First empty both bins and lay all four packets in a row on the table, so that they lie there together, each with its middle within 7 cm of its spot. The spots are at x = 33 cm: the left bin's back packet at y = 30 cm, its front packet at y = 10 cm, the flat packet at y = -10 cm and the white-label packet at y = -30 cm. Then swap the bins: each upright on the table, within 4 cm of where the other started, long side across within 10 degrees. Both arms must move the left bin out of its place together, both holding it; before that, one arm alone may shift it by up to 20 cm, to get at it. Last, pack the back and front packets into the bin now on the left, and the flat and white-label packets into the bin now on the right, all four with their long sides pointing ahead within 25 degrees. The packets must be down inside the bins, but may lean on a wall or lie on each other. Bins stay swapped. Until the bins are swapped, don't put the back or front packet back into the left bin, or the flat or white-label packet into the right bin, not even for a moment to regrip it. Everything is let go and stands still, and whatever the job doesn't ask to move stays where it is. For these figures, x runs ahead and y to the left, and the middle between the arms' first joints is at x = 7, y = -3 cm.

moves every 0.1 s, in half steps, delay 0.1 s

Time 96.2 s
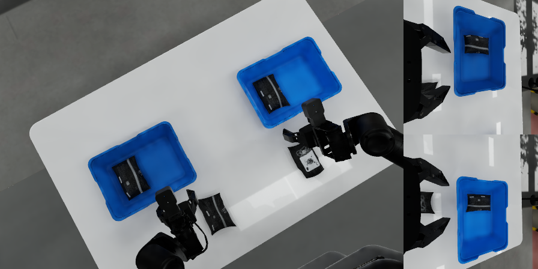C582 R573770299480590539589500545088e655694239 L469769239481589541589499545088e457693136

R528504447 L578510470
R519500468 L553506480
R519500468503500501500 L551506481501502497500
R523500460 L558506478
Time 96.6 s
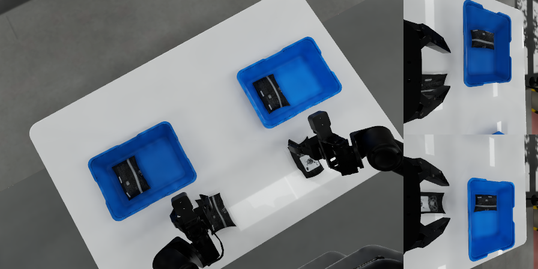C582 R577771290480590539589500545088e661691234 L480770235481589541589499545088e461696134

R526504448502500499500 L574510469501504497500e538522476
R517500469 L551506481e529516481
R515500474 L540506481
R515498479504502500500 L535504486
